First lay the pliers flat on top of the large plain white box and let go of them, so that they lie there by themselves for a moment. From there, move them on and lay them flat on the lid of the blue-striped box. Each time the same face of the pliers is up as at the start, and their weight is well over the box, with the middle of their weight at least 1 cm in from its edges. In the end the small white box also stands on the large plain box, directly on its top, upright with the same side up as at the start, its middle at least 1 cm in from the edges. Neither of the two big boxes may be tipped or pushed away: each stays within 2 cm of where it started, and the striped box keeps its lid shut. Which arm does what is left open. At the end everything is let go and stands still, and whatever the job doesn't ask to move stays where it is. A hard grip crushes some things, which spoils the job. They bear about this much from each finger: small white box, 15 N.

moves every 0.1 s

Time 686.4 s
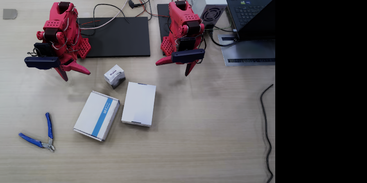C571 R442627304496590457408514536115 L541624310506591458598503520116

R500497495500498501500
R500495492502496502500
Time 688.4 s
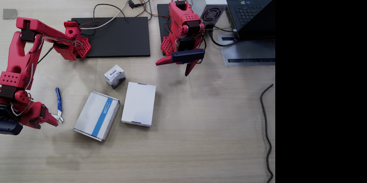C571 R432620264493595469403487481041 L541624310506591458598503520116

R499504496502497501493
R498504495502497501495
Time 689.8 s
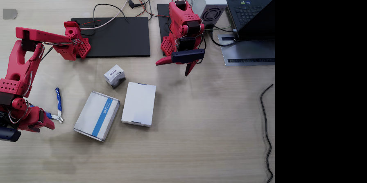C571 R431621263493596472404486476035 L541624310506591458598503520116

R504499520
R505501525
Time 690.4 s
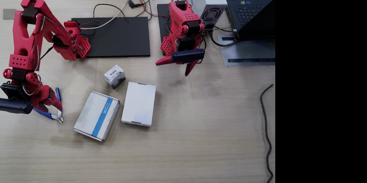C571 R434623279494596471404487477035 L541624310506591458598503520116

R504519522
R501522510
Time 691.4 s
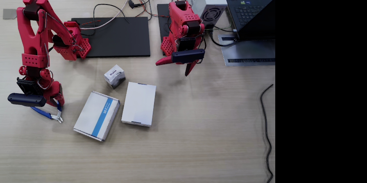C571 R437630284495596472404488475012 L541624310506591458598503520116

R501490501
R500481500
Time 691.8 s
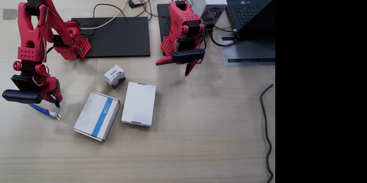C571 R437624285495597474404489475012 L541624310506591458598503520116

R500492496
R500497498
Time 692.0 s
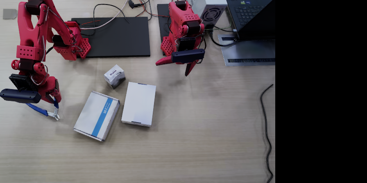C571 R437623285495596474404488475012 L541624310506591458598503520116

R500497498
R500497498
R500497498
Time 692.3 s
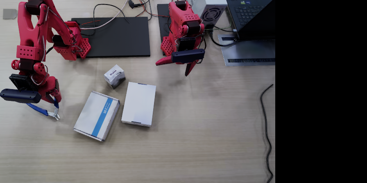C571 R437623285495596474404488475012 L541624310506591458598503520116

R500497498
R500498498
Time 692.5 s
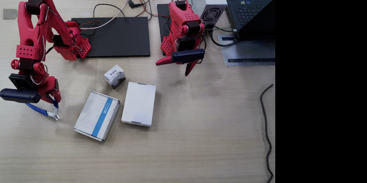C571 R437623284495596473404488475012 L541624310506591458598503520116

hold
hold
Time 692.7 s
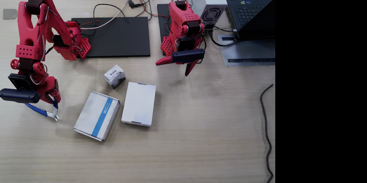C571 R437623284495596472404488475012 L541624310506591458598503520116

hold
hold
R510488493500495500490
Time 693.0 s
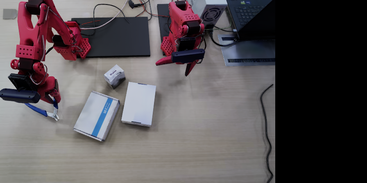C571 R438622284496596473404488474012 L541624310506591458598503520116

R521475486500489500490
R527476482499485500490
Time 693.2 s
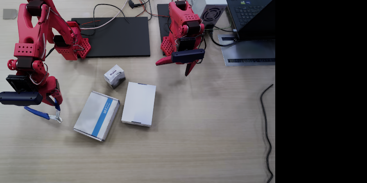C571 R443616280498596471407488465012 L541624310506591458598503520116

R528484483499485500490
R522491488500489500490
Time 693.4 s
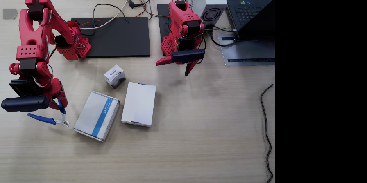C571 R448614277501596472411488456012 L541624310506591458598503520116

R525494491500489500490
R531497492500486500490
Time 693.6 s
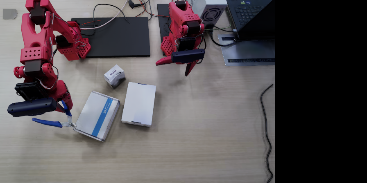C571 R454612276503596471415487449012 L541624310506591458598503520116

R525498493499488500490
R524499496500489500490
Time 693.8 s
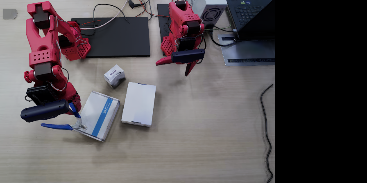C571 R459612274505596472419488442012 L541624310506591458598503520116

R531499499500486500490
R528498499499488500490
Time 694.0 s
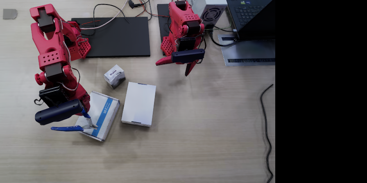C571 R466612274508596473426487434012 L541624310506591458598503520116

R525500502500489500490
R531501506500486501490
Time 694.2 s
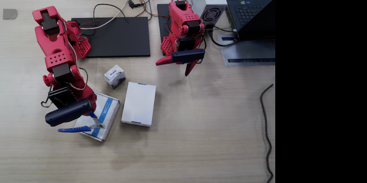C571 R472612275510596473431487429012 L541624310506591458598503520116

R528500506500488500490
R525501507500489500490
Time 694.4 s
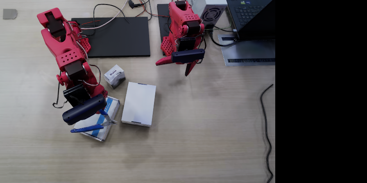C571 R477612276512596474437487423012 L541624310506591458598503520116

R529502511500487500490
R526502512500488500490
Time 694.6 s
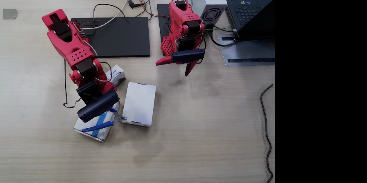C571 R484612279515596475445487417012 L541624310506591458598503520116

R524503513500488500490
R527504518500486500490
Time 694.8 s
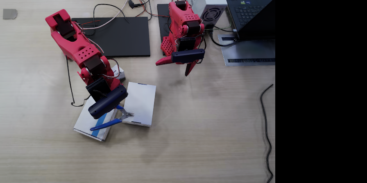C571 R489613282516596476452487413012 L541624310506591458598503520116

R524504517500488501490
R519503516500489500490
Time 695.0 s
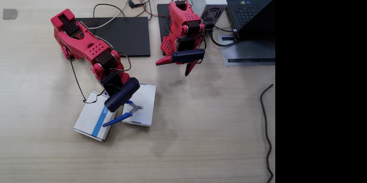C571 R494613285518596478460487409012 L541624310506591458598503520116

R517504516500490500490
R517505517500490500490
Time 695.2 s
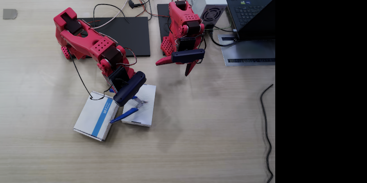C571 R497614289520596479466487407012 L541624310506591458598503520116

R512506513500492501490
R506504507500496501490
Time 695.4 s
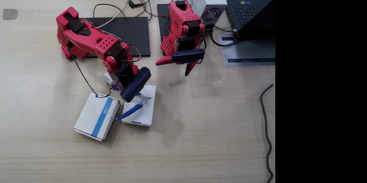C571 R499614291520596481471487405012 L541624310506591458598503520116

R503507503500498501490
R502509502
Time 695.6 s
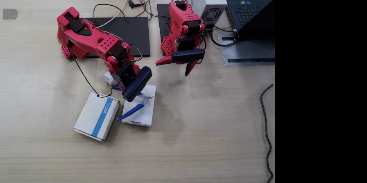C571 R500615292522596480472487405012 L541624310506591458598503520116

R502511504500498501490
R501511504
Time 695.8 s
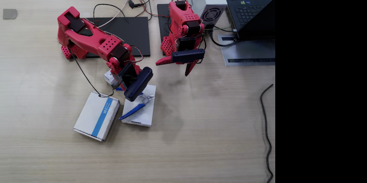C571 R501617292522596480473487405012 L541624310506591458598503520116

R502509503500498501490
R501508503
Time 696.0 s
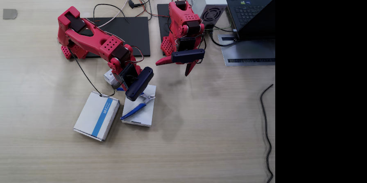C571 R502618293522596480474486404012 L541624310506591458598503520116

R501509504500498501490
R500508503
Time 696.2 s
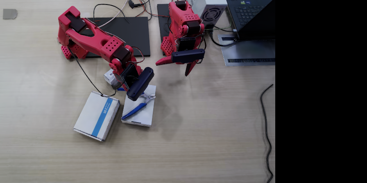C571 R502619293522596481475487404012 L541624310506591458598503520116

R500504501
R500503500
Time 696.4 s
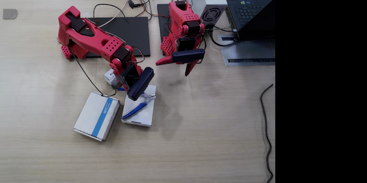C571 R502619294522596481475487404012 L541624310506591458598503520116

R499503500
R499503501
R499503501
R499502500
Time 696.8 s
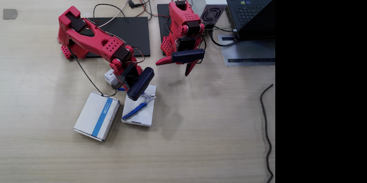C571 R502619293522596481475487404012 L541624310506591458598503520116

hold
hold
R499501500500500501514
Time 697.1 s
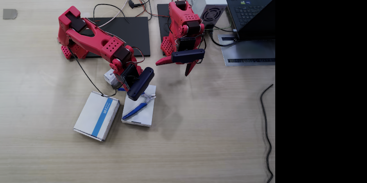C571 R502619293522596481475487404012 L541624310506591458598503520116

R500501500500500500507
R500500500500500500505
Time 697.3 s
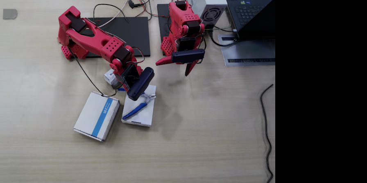C571 R502619293523595481475486404019 L541624310506591458598503520116

hold
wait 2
R499499496500501500508
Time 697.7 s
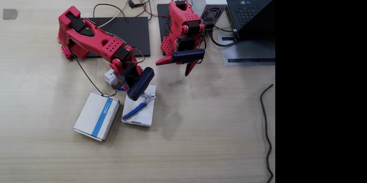C571 R502619293523595481475486404019 L541624310506591458598503520116

R498498492500503500508
R499487493500503500508
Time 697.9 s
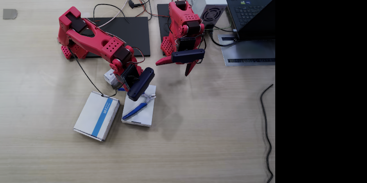C571 R502619293522596481475487404025 L541624310506591458598503520116

R499477496
R500476496499501499508
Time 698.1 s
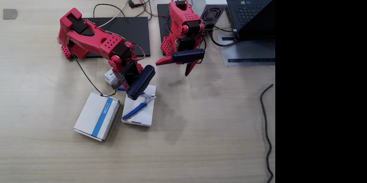C571 R502614293521596481474487404028 L541624310506591458598503520116

R499480495499501500507
R499489496500501500505
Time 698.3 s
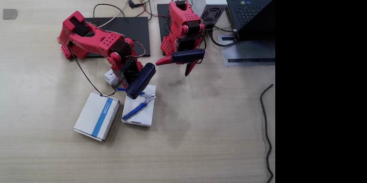C571 R502611292521596481473487405033 L541624310506591458598503520116

R501495496
R500499498
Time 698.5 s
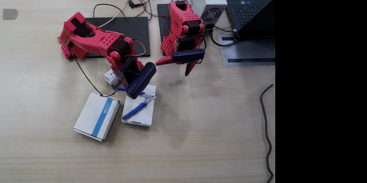C571 R502611292521596481473487405034 L541624310506591458598503520116

R499499498
R499499499
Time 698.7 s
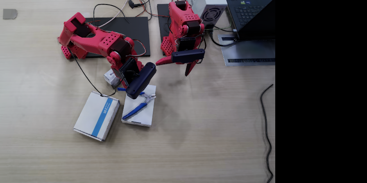C571 R502611292521596481473487405034 L541624310506591458598503520116

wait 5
R500507497
R499516496499500499500
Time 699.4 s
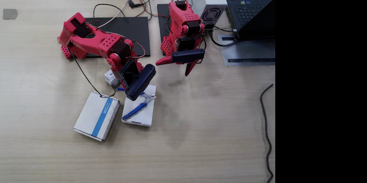C571 R502612291522596480473486405034 L541624310506591458598503520116

R498521498
R498521500
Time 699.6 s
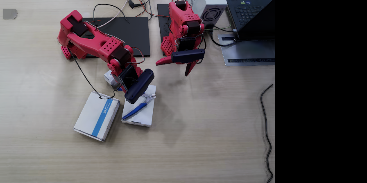C571 R502617290522595480472486405034 L541624310506591458598503520116

R500514505501498501480
R502506511500496500480
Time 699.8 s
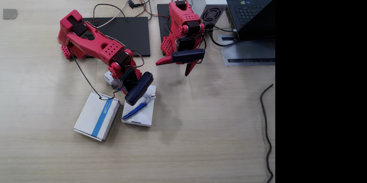C571 R501619291521596480473486405023 L541624310506591458598503520116

R502501508500497500472
R501501504500498500482
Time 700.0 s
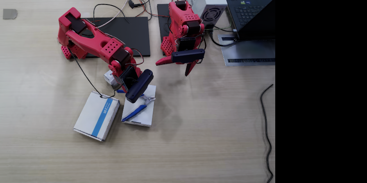C571 R502619292522596480474486404011 L541624310506591458598503520116

R501501501500499500490
R500501501500499500490
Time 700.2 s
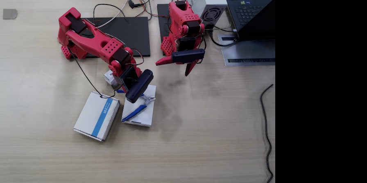C571 R501619292522596480475486404011 L541624310506591458598503520116

R500501501500500500490
R501495502
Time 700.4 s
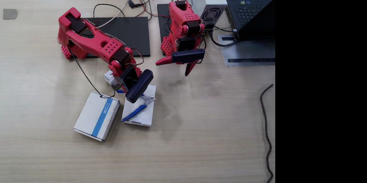C571 R501619292522596480475486404011 L541624310506591458598503520116

R500489501
R500481501
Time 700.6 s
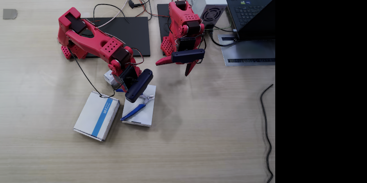C571 R501618293520596482475487404011 L541624310506591458598503520116

R502473499
R504481499
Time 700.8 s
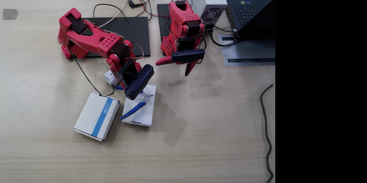C571 R501613292521596481475487404011 L541624310506591458598503520116

R503493499
R502498500
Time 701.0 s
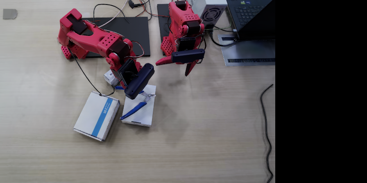C571 R501612292520596481475487404011 L541624310506591458598503520116

R502498500
R502497500
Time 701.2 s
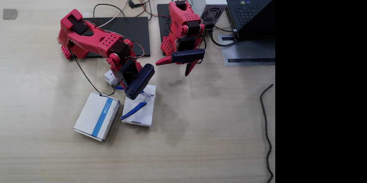C571 R501612292521596481475487404011 L541624310506591458598503520116

R501498500
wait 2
R501498501
hold
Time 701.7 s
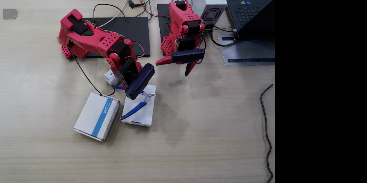C571 R501612292521596481475487404011 L541624310506591458598503520116

hold
hold
